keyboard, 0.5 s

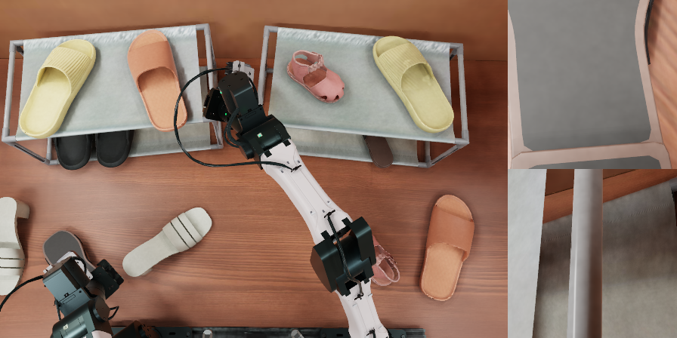R -94 774 403, -49 57 66, 80 59 8, 12. L -378 895 -16, -40 89 23, 71 14 70, 80. Camera 969, 0 96 28, 100 0 0

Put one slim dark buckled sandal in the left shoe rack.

R> x12 L> a1 r1 x48
